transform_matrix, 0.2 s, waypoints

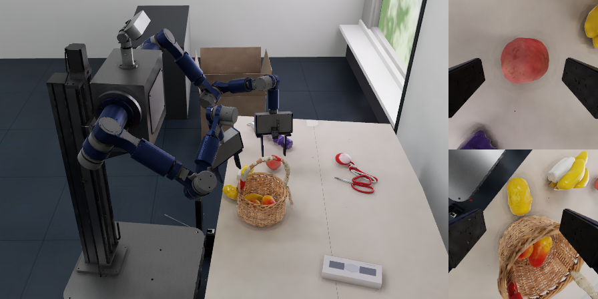R 355 -38 141, 18 22 -96, 70 66 28, 83. L 518 211 71, 6 -30 -95, -98 -20 0, 86. Camera 504 -1558 1290, -9 82 -56, 99 11 0
right matrix: -0.692 0.699 0.181 0.355 0.721 0.657 0.219 -0.038 0.034 0.282 -0.959 0.141; gripper: 0.083
left matrix: 0.185 -0.981 0.064 0.518 -0.935 -0.195 -0.297 0.211 0.304 -0.004 -0.953 0.071; gripper: 0.086

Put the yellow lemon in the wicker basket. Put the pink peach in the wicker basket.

right matrix: -0.739 0.651 0.174 0.354 0.674 0.714 0.188 -0.029 -0.002 0.256 -0.967 0.111
left matrix: 0.185 -0.981 0.064 0.518 -0.935 -0.195 -0.297 0.211 0.304 -0.005 -0.953 0.071
